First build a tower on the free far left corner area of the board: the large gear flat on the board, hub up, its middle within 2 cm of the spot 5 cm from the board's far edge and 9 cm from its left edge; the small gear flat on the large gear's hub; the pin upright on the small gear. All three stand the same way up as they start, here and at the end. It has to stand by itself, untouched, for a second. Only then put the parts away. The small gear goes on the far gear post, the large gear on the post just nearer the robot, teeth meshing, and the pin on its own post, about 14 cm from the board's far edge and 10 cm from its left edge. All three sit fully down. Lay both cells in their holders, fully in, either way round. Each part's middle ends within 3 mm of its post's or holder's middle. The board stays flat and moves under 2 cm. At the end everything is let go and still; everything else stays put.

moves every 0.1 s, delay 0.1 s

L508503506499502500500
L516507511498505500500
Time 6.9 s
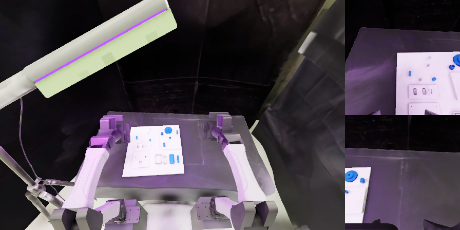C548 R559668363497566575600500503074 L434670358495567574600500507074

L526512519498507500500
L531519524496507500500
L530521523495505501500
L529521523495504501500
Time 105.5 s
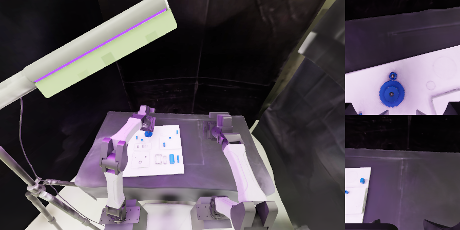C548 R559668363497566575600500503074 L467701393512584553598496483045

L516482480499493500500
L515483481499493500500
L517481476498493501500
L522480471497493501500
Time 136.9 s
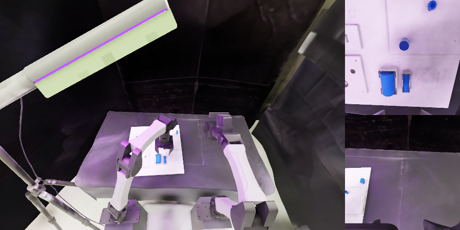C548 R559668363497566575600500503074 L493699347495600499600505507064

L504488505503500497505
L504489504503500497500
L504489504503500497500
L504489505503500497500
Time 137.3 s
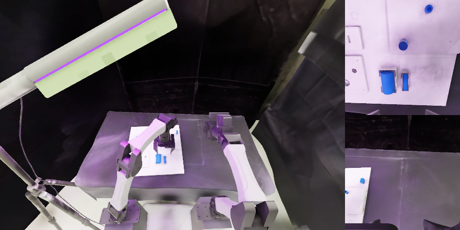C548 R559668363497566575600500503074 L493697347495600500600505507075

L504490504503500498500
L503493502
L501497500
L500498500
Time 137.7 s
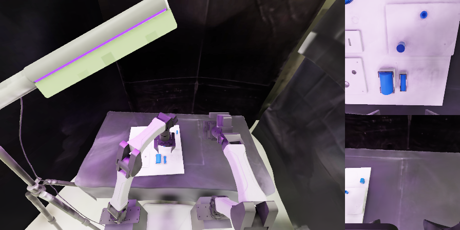C548 R559668363497566575600500503074 L494695349497600502600503507075

L500498499
L500498499
L500498500
L500498500
L500498499
L500498500
L500498500
L500498500
L500498500
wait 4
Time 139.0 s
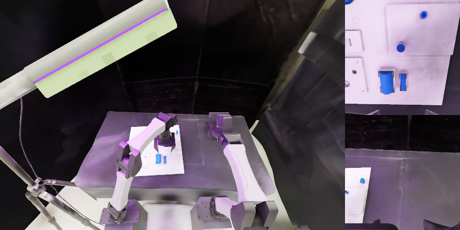C548 R559668363497566575600500503074 L494695349497600502600503508075

hold
hold
hold
hold
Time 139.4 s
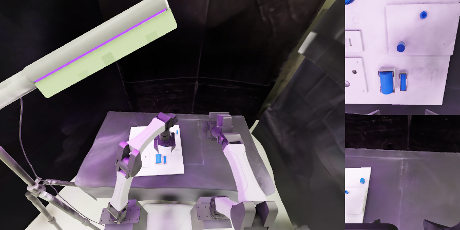C548 R559668363497566575600500503074 L494695349497600502600503508075

hold
hold
hold
hold
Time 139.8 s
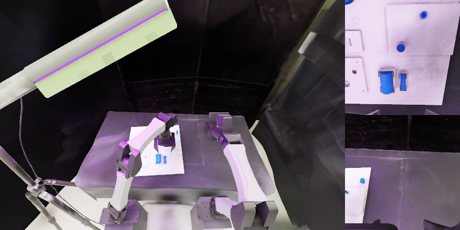C548 R559668363497566575600500503074 L494695349497600502600503508075

done
